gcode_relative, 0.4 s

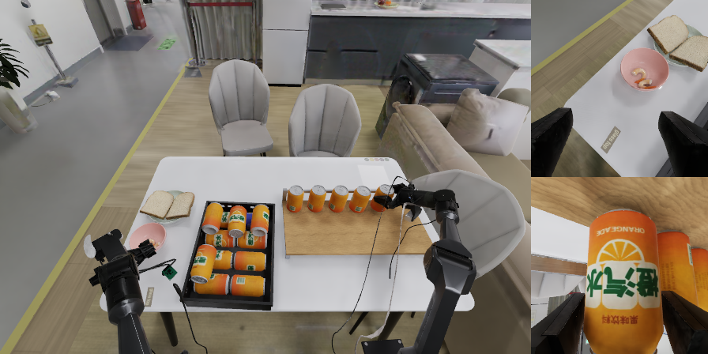R 577 -394 143, 63 52 -57, -64 76 -2, 65. L 241 464 229, 50 43 -75, 65 -76 -1, 83. Camera -82 75 895, 70 0 -71, 1 -100 1

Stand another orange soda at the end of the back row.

T1 G91 G1 X-1.1 Y1.6 Z-6.0 A0.2 B-0.1 C0.3 S83.2
